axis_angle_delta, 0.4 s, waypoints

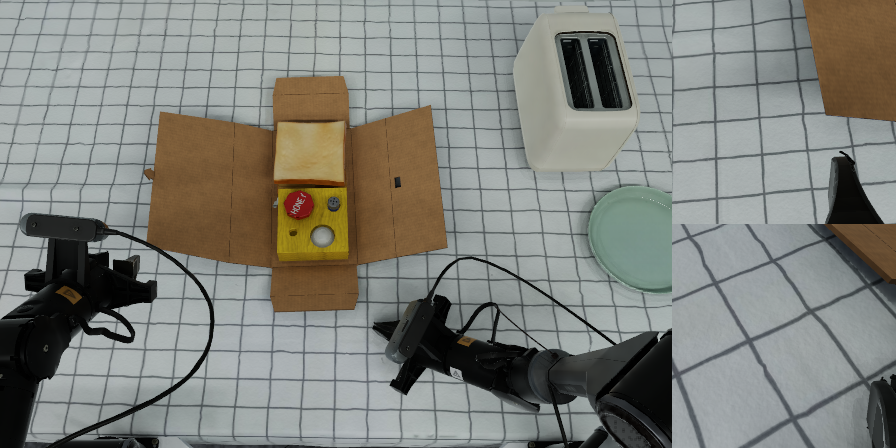R 190 -57 19, 39 70 -59, 88 -48 2, 0. L 233 283 179, 63 -6 -77, -9 -100 0, 32. Camera -2 7 857, 39 1 -92, 1 -100 0

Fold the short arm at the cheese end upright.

right position: 0.2 0.4 0.2; rotation: 0.90 0.08 -0.42 1.2
left position: -1.6 3.2 1.2; rotation: 0.01 -0.48 0.88 12.0; gripper: 3.2
